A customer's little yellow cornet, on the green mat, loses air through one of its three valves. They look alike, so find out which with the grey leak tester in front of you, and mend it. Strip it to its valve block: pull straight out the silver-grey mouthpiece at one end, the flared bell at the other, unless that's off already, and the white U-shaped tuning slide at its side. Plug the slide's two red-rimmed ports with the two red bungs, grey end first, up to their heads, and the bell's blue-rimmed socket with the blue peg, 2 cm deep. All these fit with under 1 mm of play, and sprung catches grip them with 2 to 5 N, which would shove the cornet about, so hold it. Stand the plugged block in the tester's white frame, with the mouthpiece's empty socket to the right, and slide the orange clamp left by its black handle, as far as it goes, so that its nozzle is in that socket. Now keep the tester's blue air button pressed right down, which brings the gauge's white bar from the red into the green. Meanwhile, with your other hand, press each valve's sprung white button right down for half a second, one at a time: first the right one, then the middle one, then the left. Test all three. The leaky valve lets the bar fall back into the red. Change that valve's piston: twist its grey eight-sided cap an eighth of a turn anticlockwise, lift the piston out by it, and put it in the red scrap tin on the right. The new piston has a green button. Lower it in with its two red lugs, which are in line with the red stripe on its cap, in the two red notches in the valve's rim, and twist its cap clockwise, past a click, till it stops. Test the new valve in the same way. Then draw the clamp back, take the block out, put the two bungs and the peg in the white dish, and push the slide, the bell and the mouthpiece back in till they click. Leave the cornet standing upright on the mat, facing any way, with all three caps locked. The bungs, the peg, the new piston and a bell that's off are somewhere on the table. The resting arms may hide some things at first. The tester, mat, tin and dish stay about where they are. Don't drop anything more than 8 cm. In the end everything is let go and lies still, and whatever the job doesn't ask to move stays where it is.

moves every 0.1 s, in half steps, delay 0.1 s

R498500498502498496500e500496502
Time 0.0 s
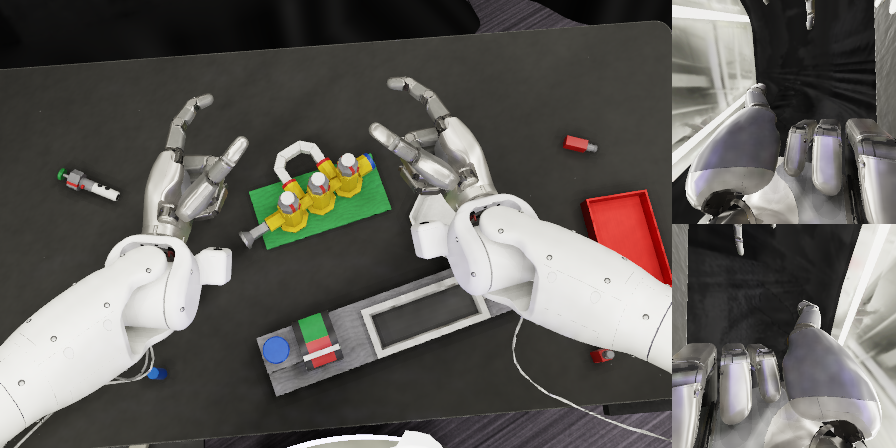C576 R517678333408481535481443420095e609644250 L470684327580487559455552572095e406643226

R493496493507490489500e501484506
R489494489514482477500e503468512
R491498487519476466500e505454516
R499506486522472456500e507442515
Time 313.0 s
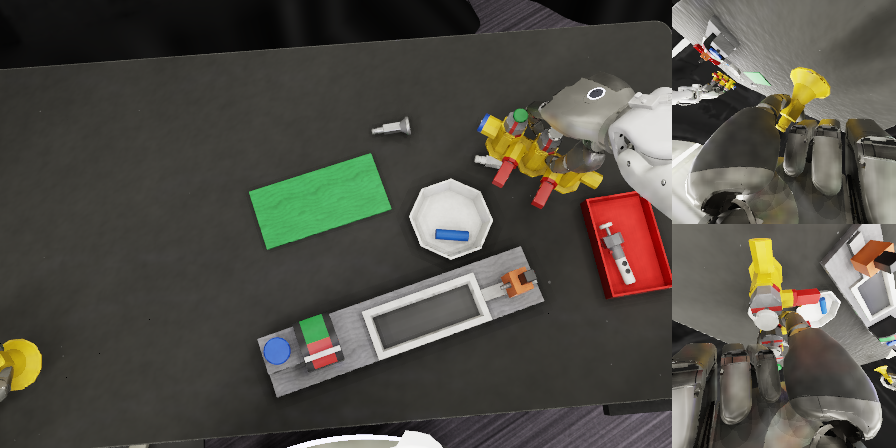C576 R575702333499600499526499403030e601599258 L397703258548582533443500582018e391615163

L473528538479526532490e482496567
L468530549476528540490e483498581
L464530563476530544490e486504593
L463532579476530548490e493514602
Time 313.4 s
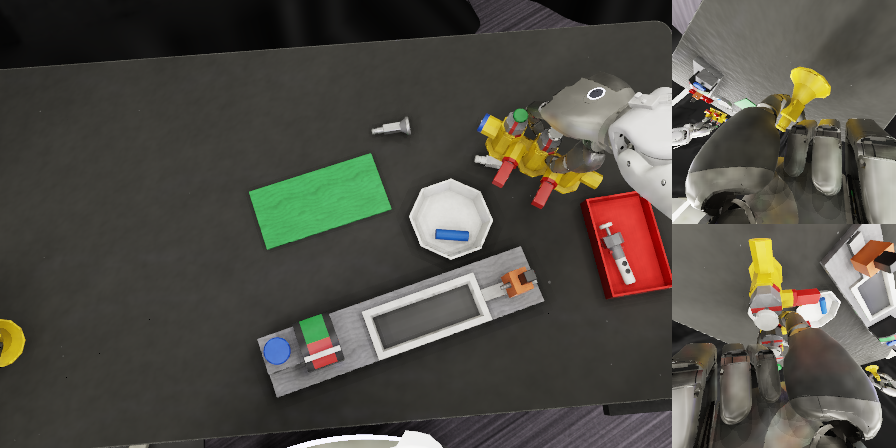C576 R575702333499600499526499403030e601599258 L388708270523597507464502593018e387615181

L468528596479528552490e502522611
L478514615485526555490e512528613
L489510622487520555490e524540613
L505510625491514553490e537550610
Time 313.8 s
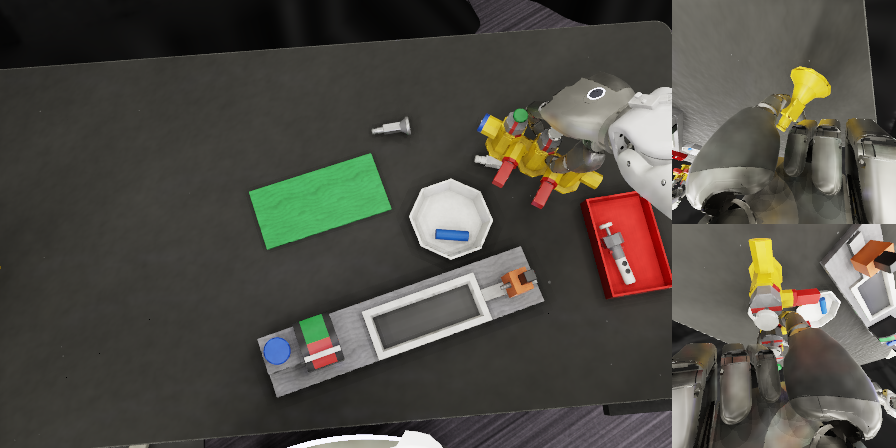C576 R575702333499600499526499403030e601599258 L382712291485599494479503598018e389620201

L520508620494510550490e547558605
L535508609496504544490e558564593
L546510594498498540490e567568582
L552512575499494536490e574568571
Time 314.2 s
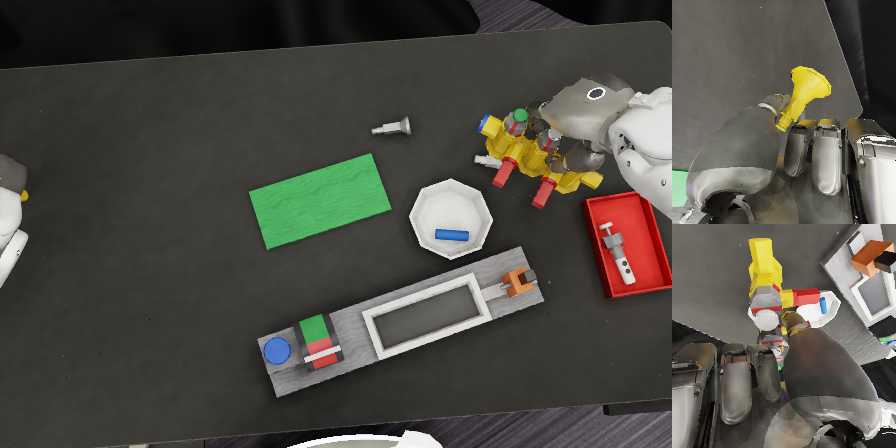C576 R575702333499600499526499403030e601599258 L387713318446583490482499598018e402635224

L556518551497492532490e577566557
L558524529496488528490e579564543
L557526511494486522490e575558533
L552528499492488517490e570548522
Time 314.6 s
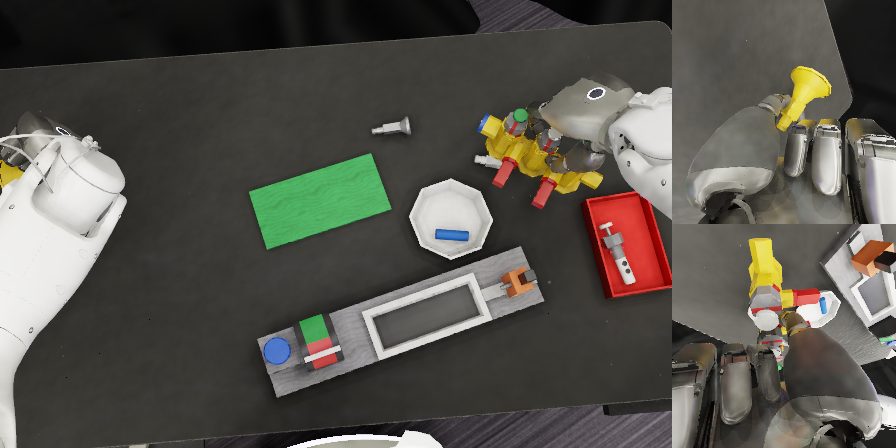C576 R575702333499600499526499403030e601599258 L399717326430569482473498596018e418647235

L547526488493490515490e561540515
L539522485493490513490e552536507
L527518486493492509490e542532502
L519510492498496504490e525526494
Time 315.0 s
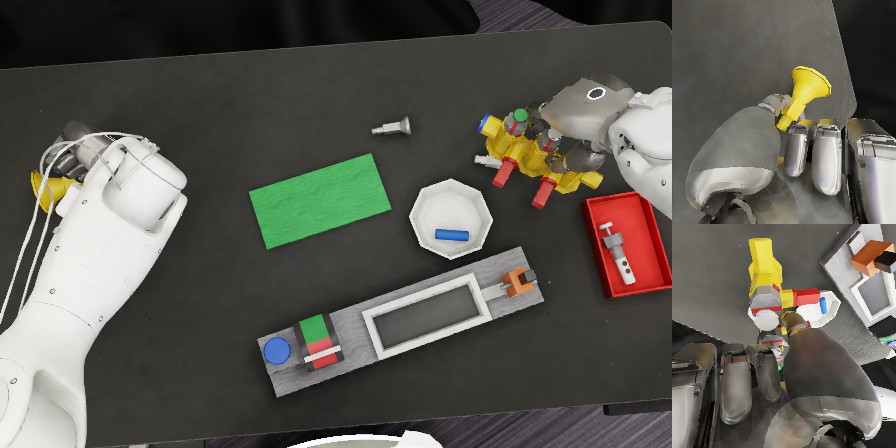C576 R575702333499600499526499403030e601599258 L407721323425560473466500594018e428653239

L506502497e511520491
Le507516491
Le507516493
Le507516493
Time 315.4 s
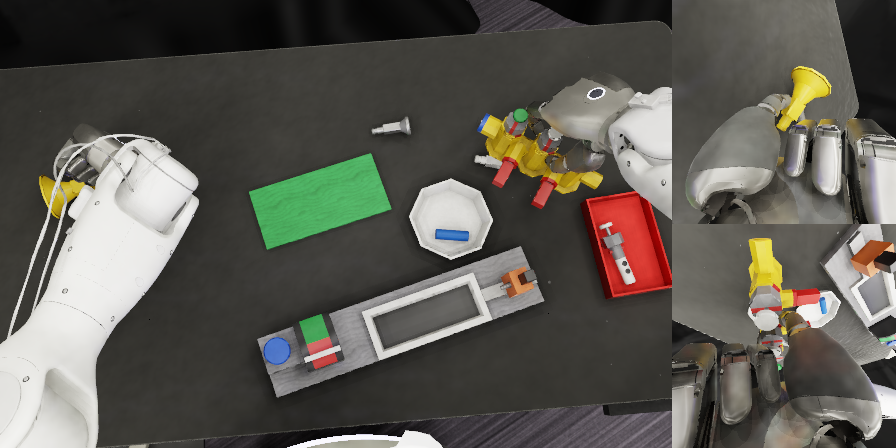C576 R575702333499600499526499403030e601599258 L408722323425560473466500594018e430654239

Le507516493
L500508500e506500503
L498520500e514502505
L500520500e516502505
L502510500e508500503
hold
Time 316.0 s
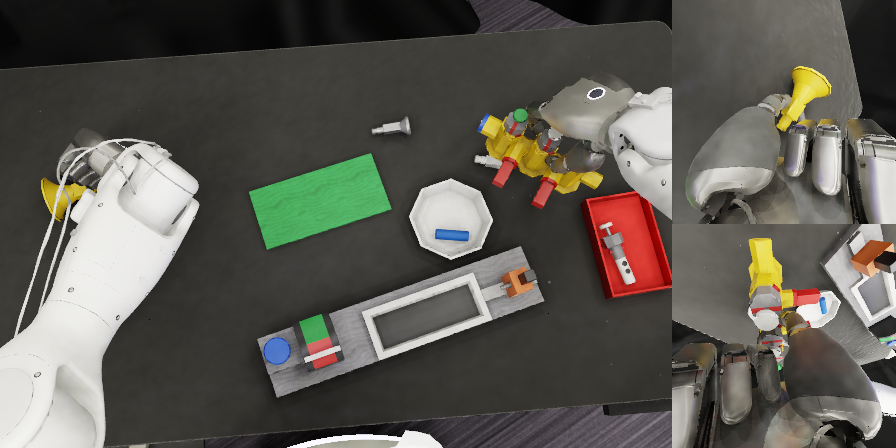C576 R575702333499600499526499403030e601599258 L407725322425560472465500594018e432654240

hold
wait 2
L502500502500500500515
L502500500500500500515
L502500500500502500512
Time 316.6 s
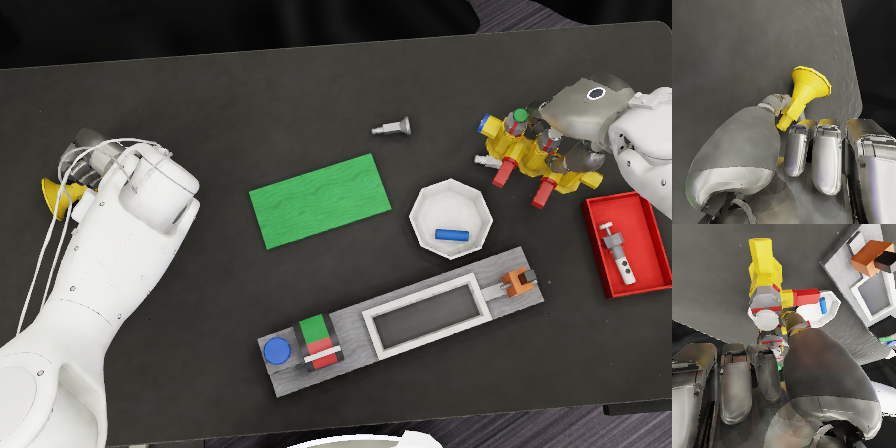C576 R575702333499600499526499403030e601599258 L408725323425560473466499594026e432654240

hold
hold
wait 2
L500480500
L500460500
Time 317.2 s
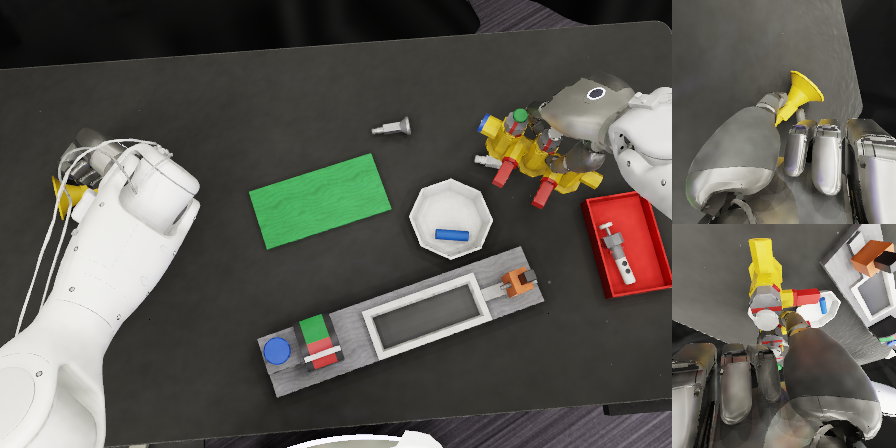C576 R575702333499600499526499403030e601599258 L408724323425560473467500594027e430654240

L494454499
L496454500
L498474500e483474507
L498494500e495480510
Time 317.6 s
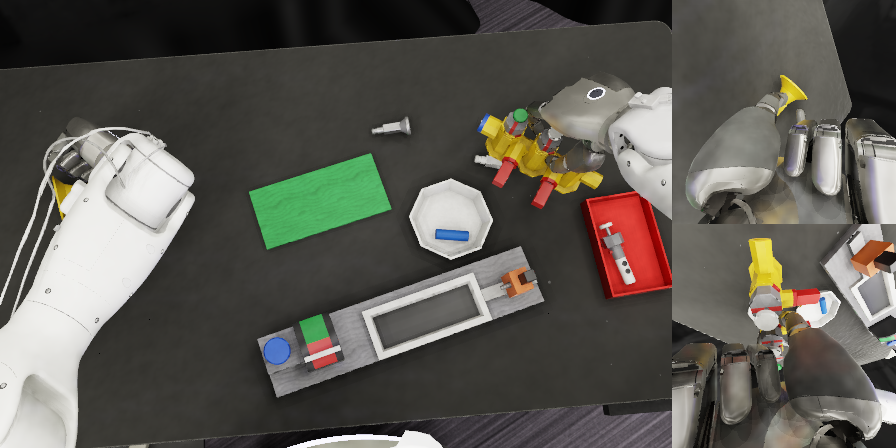C576 R575702333499600499526499403030e601599258 L408716322425560473466500594027e425651239

L498496502
hold
L508516499504498480500e487500491
L528536502517498439500e453502466
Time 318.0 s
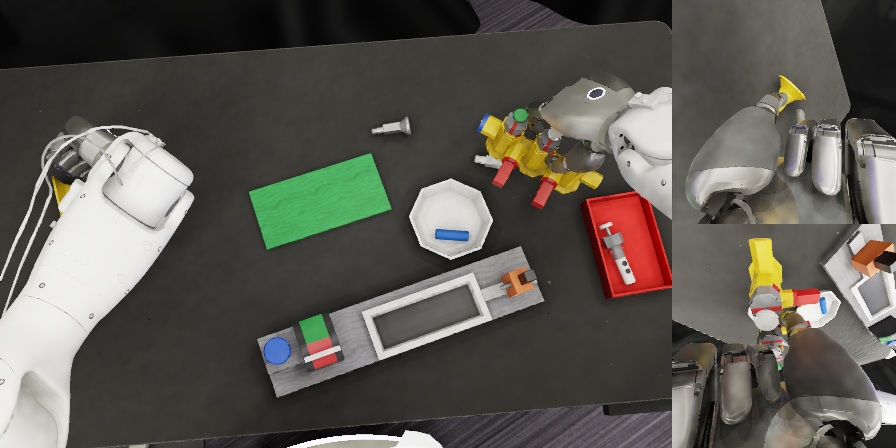C576 R575702333499600499526499403030e601599258 L409717323429565474466500594027e422649237

L539520511529498416500e431500444
L527492514526498436500e446498453
L505490507512500475500e478498480
hold
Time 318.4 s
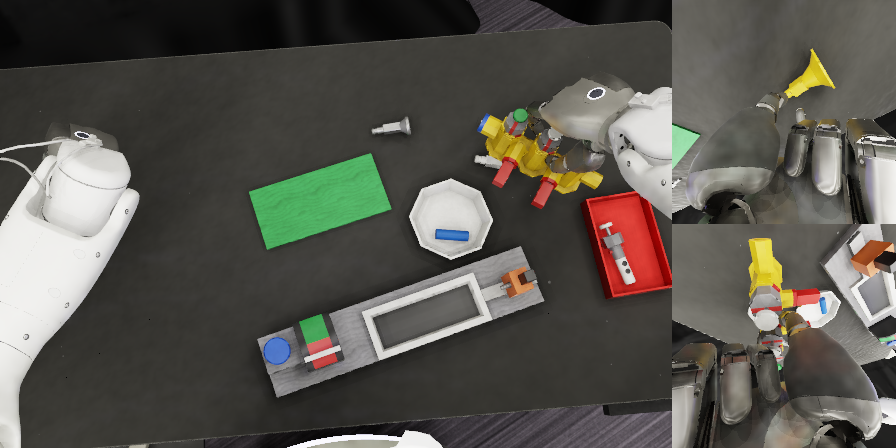C576 R575702333499600499526499403030e601599258 L414718325465593487466500594027e413649231

hold
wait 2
L488524495e502506498
L467564485500504500500e507518491
L466568481500508502500e507520489
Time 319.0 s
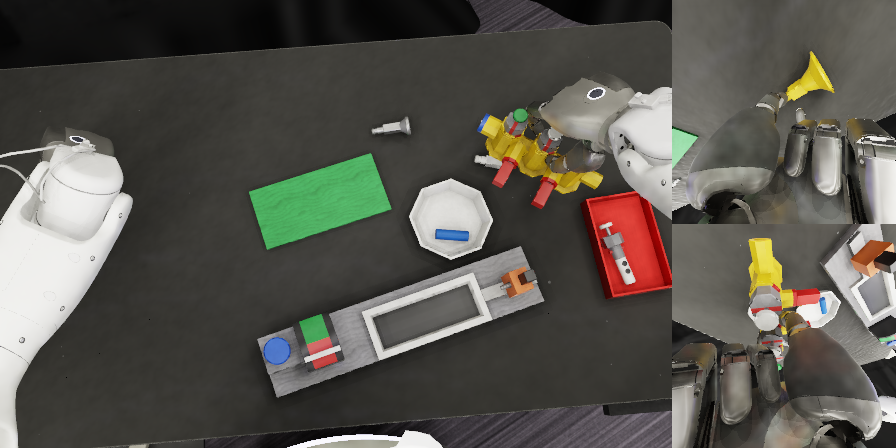C576 R575702333499600499526499403030e601599258 L410725323465593488467500594027e413650230

L485532491e503510494
L498504500
hold
hold
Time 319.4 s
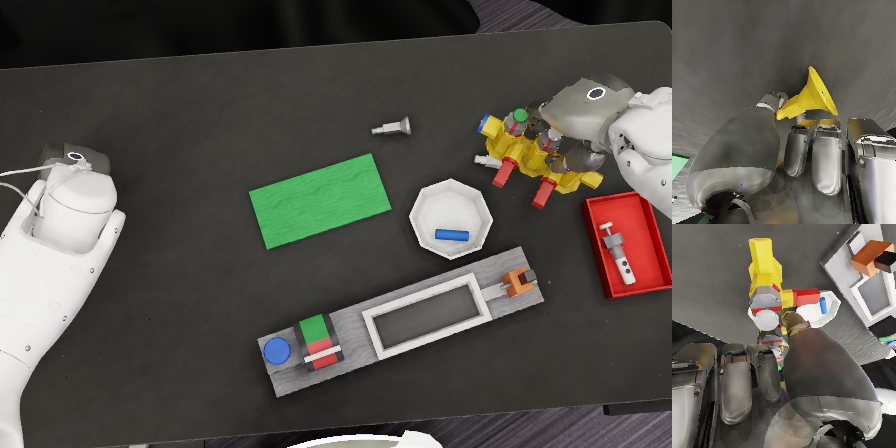C576 R575702333499600499526499403030e601599258 L409729322464593488469500595027e414652229

hold
hold
L498500500500500500471
L500500500500500500471
L500500500500500500486
